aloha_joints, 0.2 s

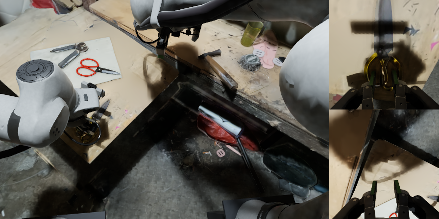R joints 36 27 -14 -105 10 132 125, 591 -40 129, 1 3 -100, -96 28 0, 33. L joints 7 5 -15 -164 7 169 16, 341 244 14, -1 0 -100, -49 -87 0, 30. Camera 82 28 695, 43 -9 -90, -8 -99 6
[0.120, 0.094, -0.258, -2.867, 0.130, 2.948, 0.279, 0.35, 0.630, 0.465, -0.240, -1.838, 0.171, 2.301, 2.188, 0.39]

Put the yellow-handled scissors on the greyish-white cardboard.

[0.119, 0.096, -0.256, -2.869, 0.133, 2.958, 0.278, 0.35, 0.630, 0.465, -0.240, -1.837, 0.171, 2.301, 2.189, 0.38]
